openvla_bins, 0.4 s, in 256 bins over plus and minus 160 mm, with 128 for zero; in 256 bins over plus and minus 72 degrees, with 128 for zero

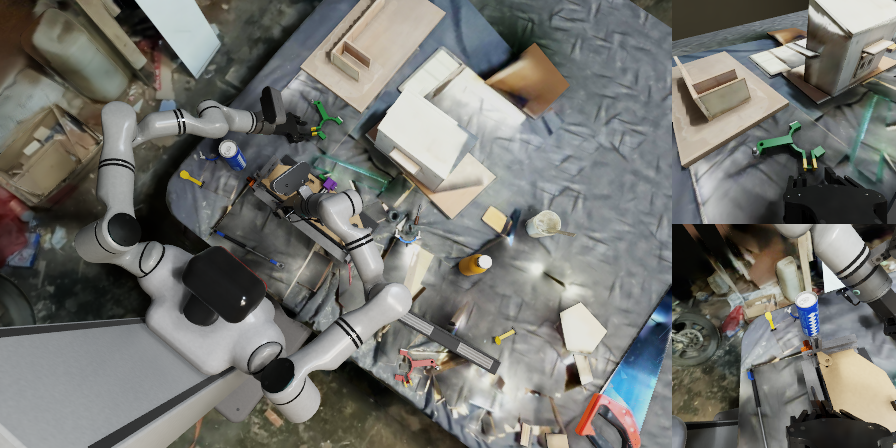R -145 -52 1197, -49 -5 87, 70 -62 36, 10. L -98 -283 1340, 65 -7 76, 22 97 -11, 33. Camera 1321, 0 -17 -98

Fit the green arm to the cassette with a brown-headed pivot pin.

128 128 128 128 128 128 0 132 128 133 128 128 128 136
